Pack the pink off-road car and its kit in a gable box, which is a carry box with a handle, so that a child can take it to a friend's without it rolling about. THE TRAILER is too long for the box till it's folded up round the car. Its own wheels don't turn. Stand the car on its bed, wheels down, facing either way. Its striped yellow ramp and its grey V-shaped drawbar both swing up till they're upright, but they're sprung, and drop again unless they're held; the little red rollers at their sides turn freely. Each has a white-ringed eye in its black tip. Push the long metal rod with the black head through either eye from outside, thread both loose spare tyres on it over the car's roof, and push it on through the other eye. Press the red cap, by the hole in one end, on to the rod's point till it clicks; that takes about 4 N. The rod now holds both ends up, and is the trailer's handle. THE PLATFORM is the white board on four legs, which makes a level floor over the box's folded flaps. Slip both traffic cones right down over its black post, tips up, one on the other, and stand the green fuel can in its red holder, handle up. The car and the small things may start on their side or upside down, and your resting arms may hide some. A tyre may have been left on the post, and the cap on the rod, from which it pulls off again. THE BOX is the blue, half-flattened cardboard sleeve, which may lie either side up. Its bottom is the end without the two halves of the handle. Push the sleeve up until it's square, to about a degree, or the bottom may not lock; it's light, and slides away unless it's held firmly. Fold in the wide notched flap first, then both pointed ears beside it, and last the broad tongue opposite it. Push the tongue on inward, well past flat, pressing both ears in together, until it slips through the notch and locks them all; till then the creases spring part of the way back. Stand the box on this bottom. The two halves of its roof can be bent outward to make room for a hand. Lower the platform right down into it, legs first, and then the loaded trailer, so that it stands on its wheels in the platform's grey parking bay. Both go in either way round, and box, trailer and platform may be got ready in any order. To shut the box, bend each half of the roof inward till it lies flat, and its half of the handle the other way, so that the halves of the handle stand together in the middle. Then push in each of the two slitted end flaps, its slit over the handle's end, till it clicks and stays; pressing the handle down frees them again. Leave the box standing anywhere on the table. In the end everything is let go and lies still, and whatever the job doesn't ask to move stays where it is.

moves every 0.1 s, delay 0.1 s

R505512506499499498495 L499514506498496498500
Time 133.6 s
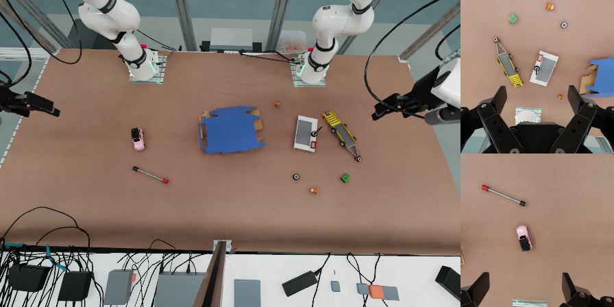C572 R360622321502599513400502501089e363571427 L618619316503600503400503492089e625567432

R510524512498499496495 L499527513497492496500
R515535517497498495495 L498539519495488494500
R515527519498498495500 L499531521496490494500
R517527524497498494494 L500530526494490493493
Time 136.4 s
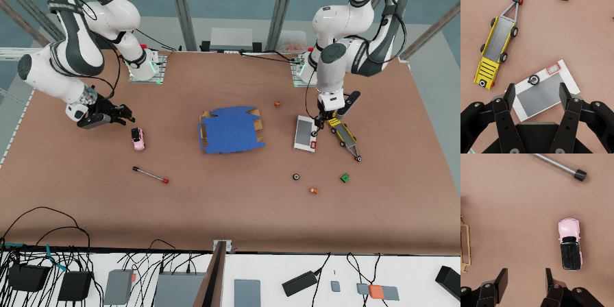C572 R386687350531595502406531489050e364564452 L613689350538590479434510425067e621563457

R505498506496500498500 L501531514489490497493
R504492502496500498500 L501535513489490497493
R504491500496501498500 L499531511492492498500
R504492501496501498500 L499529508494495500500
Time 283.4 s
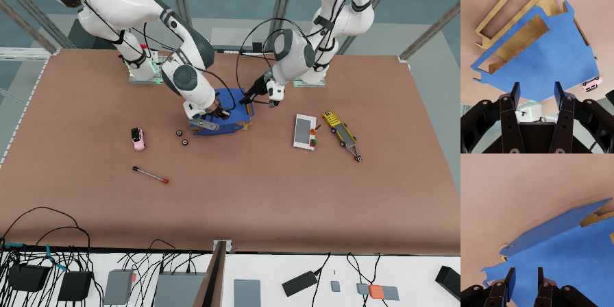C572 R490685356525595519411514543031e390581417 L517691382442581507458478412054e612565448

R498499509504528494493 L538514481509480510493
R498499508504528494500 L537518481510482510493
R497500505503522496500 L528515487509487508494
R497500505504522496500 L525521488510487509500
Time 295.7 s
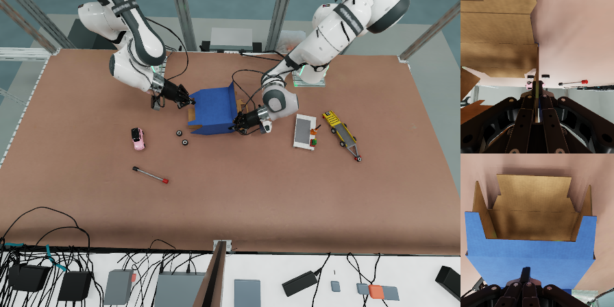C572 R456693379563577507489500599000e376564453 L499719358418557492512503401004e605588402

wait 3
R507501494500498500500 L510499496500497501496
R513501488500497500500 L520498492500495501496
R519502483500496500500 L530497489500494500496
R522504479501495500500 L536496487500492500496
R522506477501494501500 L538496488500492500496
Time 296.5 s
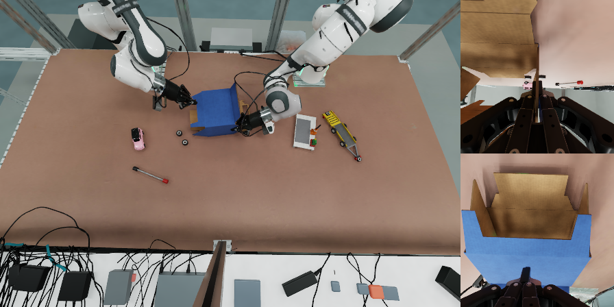C572 R459691378564576507488501599000e376564452 L502719356418556491514504401004e606588402

R521508476501494502500 L537496489500492500496
R516508481501496502500 L526496494500493501496
R514508482501497502500 L522497495500493501496
R512507485501497503500 L519498495499493501496
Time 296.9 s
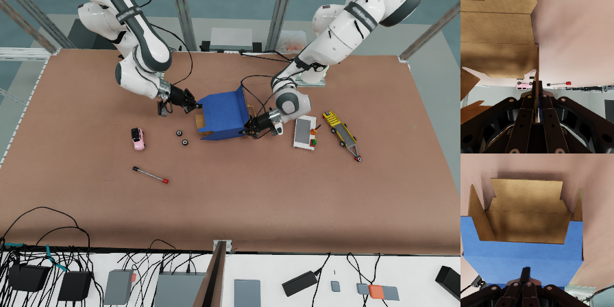C572 R465691373565575511482501598000e376566443 L513719352419557486520505402004e610585403

R511506486501497503500 L518499495499494500496
R509505487501498503500 L516499495498495500496
R509506488501498503500 L512499496498496500496
R508506489501498503500 L508499498498496500496
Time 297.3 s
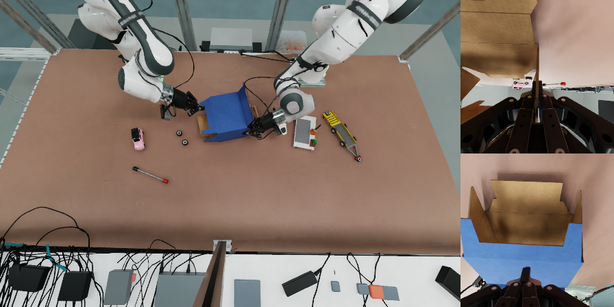C572 R468691370565575513479501598000e377567438 L518719350419556484523506403004e612584404

R508507489501498503500 L505499499498497500496
R509507489501499503500 L504499499498497500496
R509507490501499503500 L504499499498497500496
R508507491501499504500 L504499499498497500496
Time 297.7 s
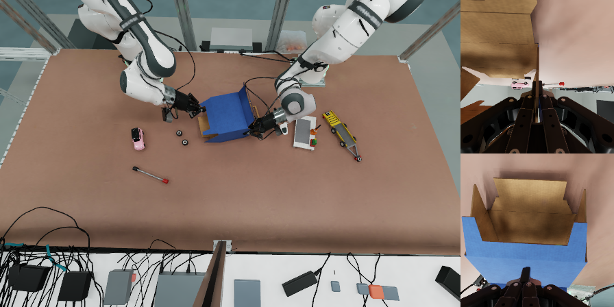C572 R470691368565575514478501598000e377568435 L518719350419556483524506403004e612584404

R506507493501499504500 L503499499497498500496
R504507495501499504500 L502499499
R503506496500499503500
R502506497500499503500
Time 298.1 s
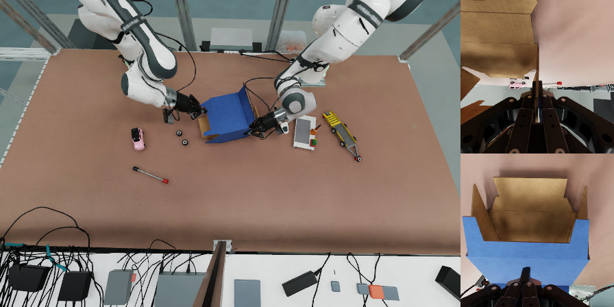C572 R471691366565575514477501597000e377569433 L519719350420556481526504404004e612583405

R502506498500499504500
R502506498500500503500
R502505498
R501503499
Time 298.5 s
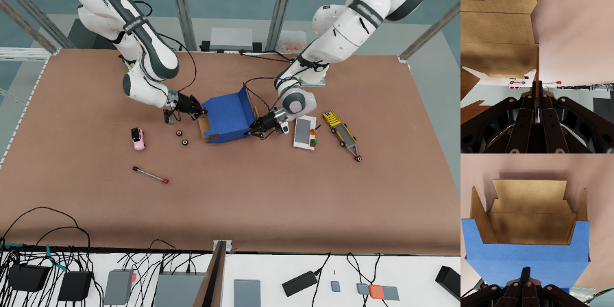C572 R472692366563576515477500597000e378570432 L519719350419556480526504404004e612583405

R499502499
R498500498
R498499499
R498499499
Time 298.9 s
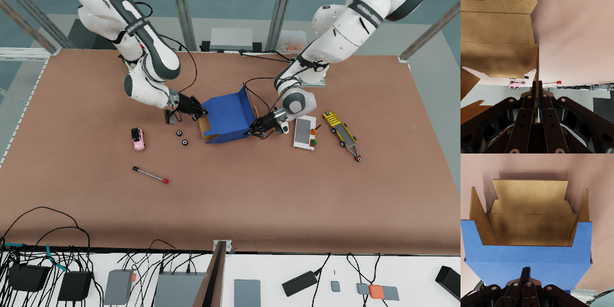C572 R472693366562577515477500597000e378570431 L519719350419556480526504404004e612583405

hold
hold
R500499502
R500499502
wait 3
R502513501
R505528501
R507536500
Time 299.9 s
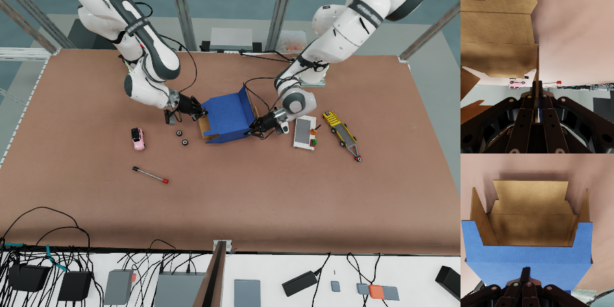C572 R472693366562577515477500597000e378570431 L519719350419556480526504404004e612583405

R510540501
R513539500
R519531500
R525524500499500497500
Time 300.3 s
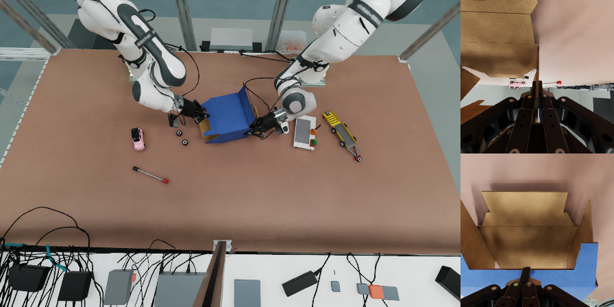C572 R473704367560578515477499597000e380574424 L519719350419556480526504404004e612583405

R522514499499500497500
R517507498499500497500
R512503497499500496500
R509501497499500497500
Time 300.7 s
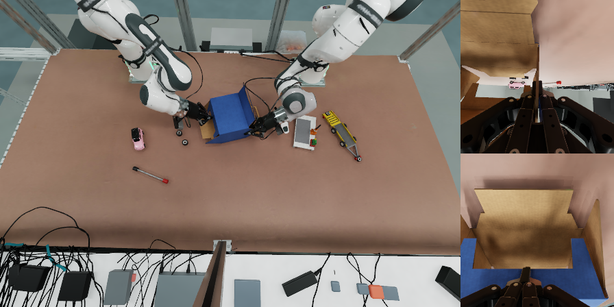C572 R477709368560578516476498597000e382577420 L520719350419556480526504404004e612583405

R509501497499500497500
R508501497499500497500
R495499490499501497500
R482497484
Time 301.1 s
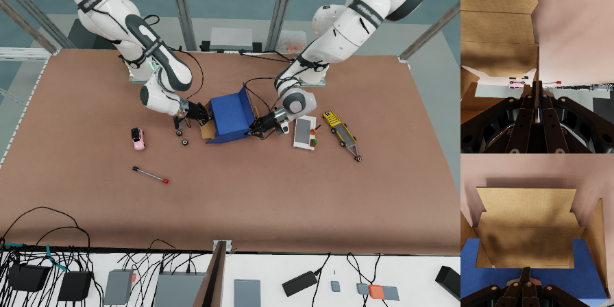C572 R478709367561578516476499597000e382577419 L520719350419556480526504404004e612583405

R472495479
R474495484
R477494484
R483493486 L502500499
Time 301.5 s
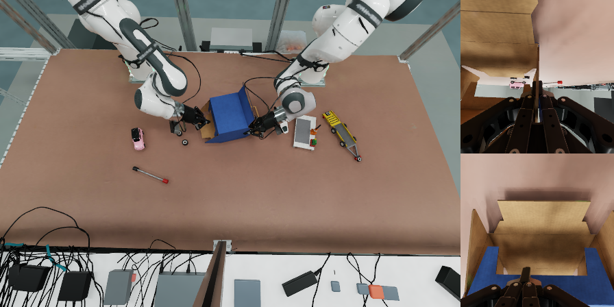C572 R473709361562577513478501598000e381577418 L519719350419556481526503403004e612583405

R486492486501497500500 L502501499
R487494487501497500500 L502501499
R487496490502497501500 L502501499
R487498492503497501500 L502501499
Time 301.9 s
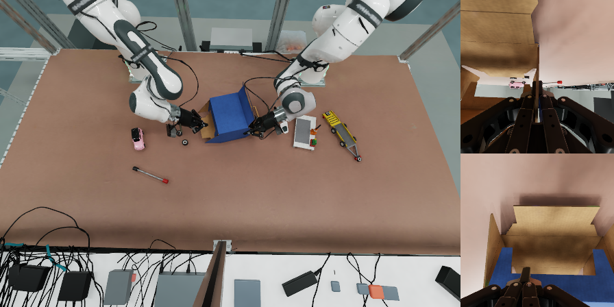C572 R471707355563577512479502598000e379578417 L519718350419556480526504403004e612583405

R488499494503497501500 L502501499
R488499494503498501500 L502501499
R488499495503498501500
R488499496503498502500
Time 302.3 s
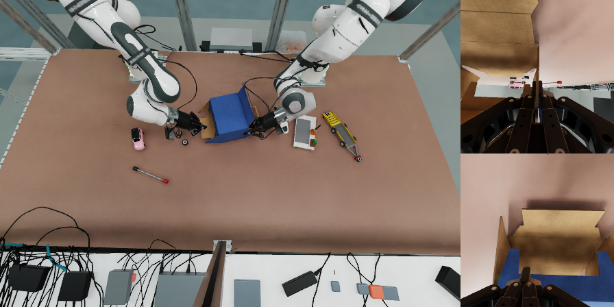C572 R470706352564576512478503597000e379578416 L519719350419556480526504404004e612583405

R489499498503498502500
R491500501503499502500
R491500503504499502500
R491500504504499502500
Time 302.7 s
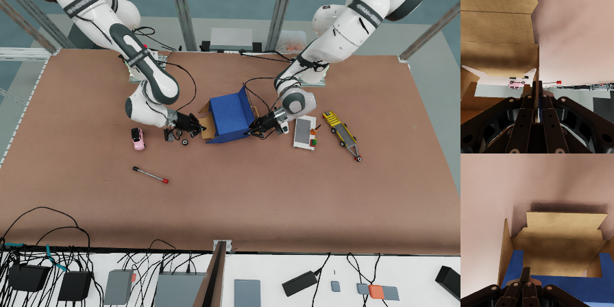C572 R469706350564576512478503597000e379579416 L519719350419556480526504404004e612583405

R491499504504499502500
R491499504503499502500
R492499503503499501500
R495499502
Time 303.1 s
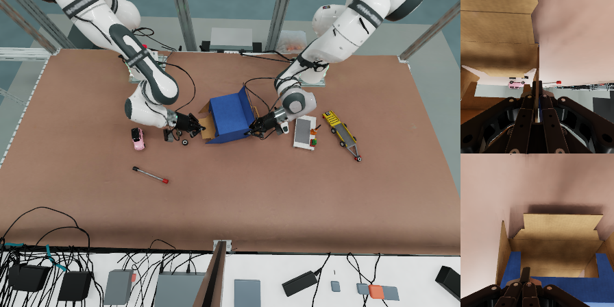C572 R468707351563577514477501597000e378579415 L519719350419556480526504404004e612583405

R497498502
R499498501
R501498502
R501499502
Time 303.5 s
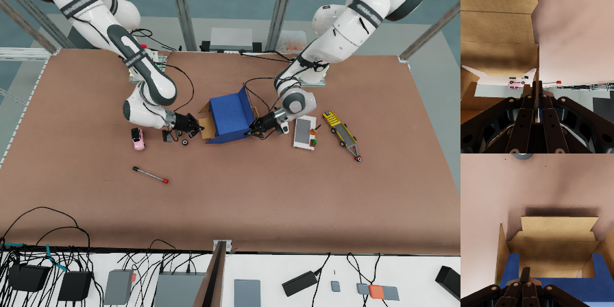C572 R467707351563576516476499597000e378579415 L519719350419556480526504404004e612583405

R501499501
R501499501
R501499501
R501499501
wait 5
R507501513
R515503526
R519504535
R523507539
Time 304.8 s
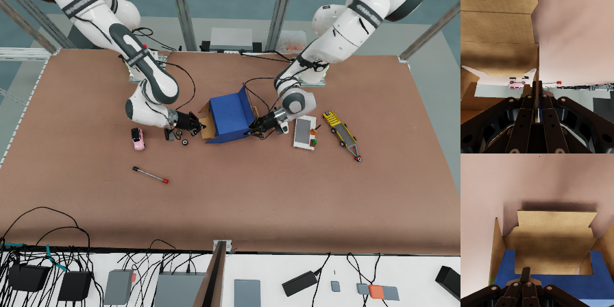C572 R470707355563576517475499597000e378579416 L519719350419556480526504404004e612583405

R524507540498502501500
R515505528498502501500
R512505518498502501500
R511505509498503500500
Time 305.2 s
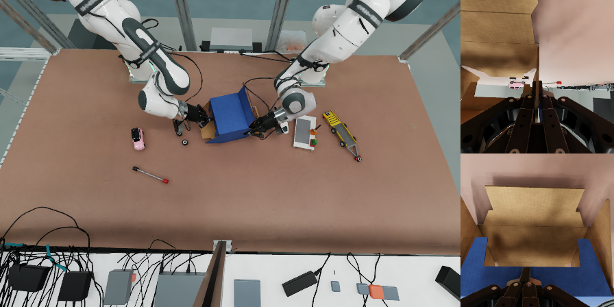C572 R478708365562577518474498597000e381578417 L519719350419556480526504404004e612583405

R507504504499503500500
R507504504499503500500
R506504504
R506504504
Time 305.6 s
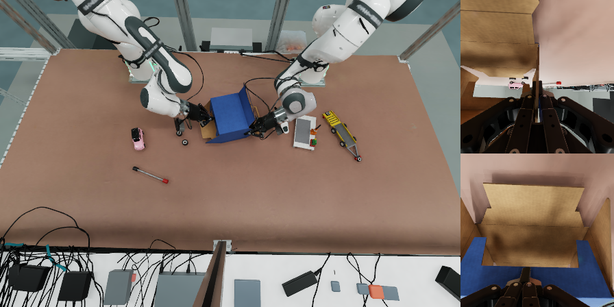C572 R479708366561577517474499597000e382578418 L520719350420556480526504404004e612583405

R505503504
R505503504
R491501497
R477499489
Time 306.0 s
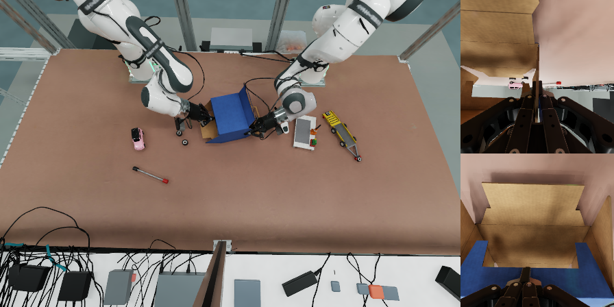C572 R479709366562577516476499597000e382578418 L520719350420556480526504404004e612583405

R466497483
R466496483
R469494480
R475493480500497499500
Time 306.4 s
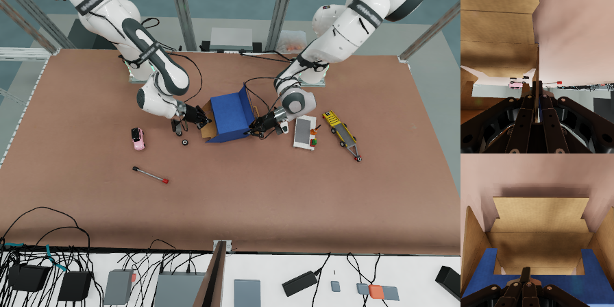C572 R474709362562577514479499598000e381578418 L519719350419556480526504404004e612583405

R479493480499496499500
R482493480499496499500
R484494481499496499500
R486495483500496500500
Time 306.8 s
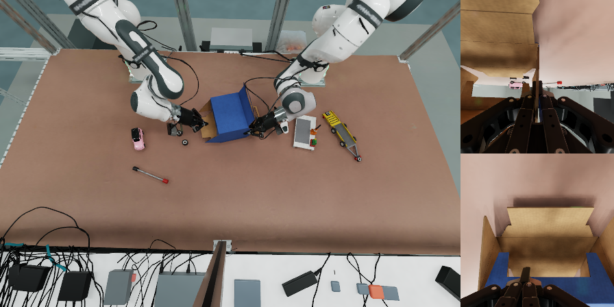C572 R471708358563577513480500598000e380577418 L519719350419556480526504404004e612583405

R486496485500496500500
R487497485500496500500
R487498485501496500500
R487499485501497500500
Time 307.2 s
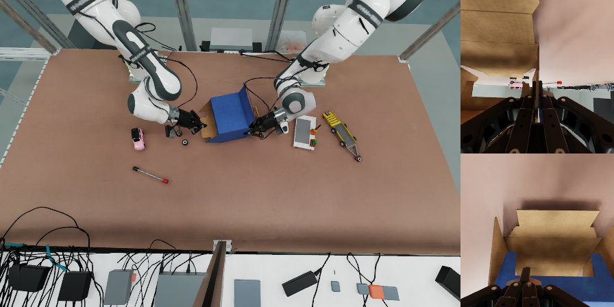C572 R470707355563577513479501598000e379578417 L519719350419556480526504404004e612583405

R488500487501497500500
R489501490502497500500
R490502493502497500500
R491503493502497500500
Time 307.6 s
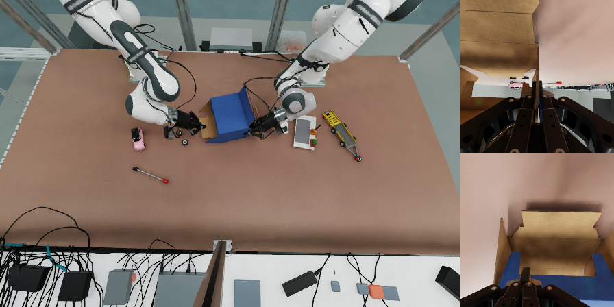C572 R469706353563577513479501598000e379578417 L519719350420556480526504404004e612583405

R491503493502498500500
R491503493502498500500
R492503493
R495503495
